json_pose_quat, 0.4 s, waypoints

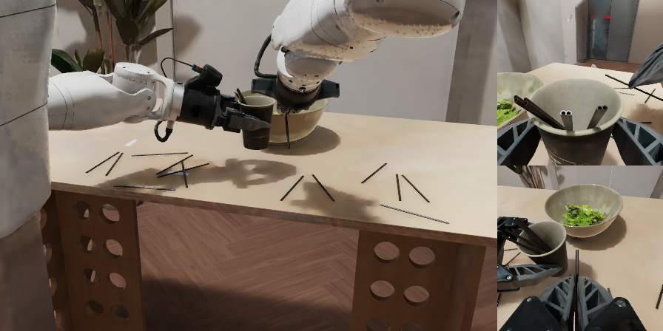R 466 -266 137, 71 30 -64, 34 -94 -6, 3. L 511 -198 104, 45 -86 -25, -89 -46 0, 63. Camera -513 -510 450, 88 29 -38, 31 -95 0
{"right": {"position": [0.466, -0.266, 0.137], "rotation": [0.099, -0.894, -0.143, -0.412], "gripper": 0.003}, "left": {"position": [0.511, -0.198, 0.104], "rotation": [0.316, 0.677, -0.411, 0.522], "gripper": 0.063}}

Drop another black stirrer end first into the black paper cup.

{"right": {"position": [0.465, -0.239, 0.210], "rotation": [0.162, -0.818, -0.195, -0.516], "gripper": 0.001}, "left": {"gripper": 0.053}}
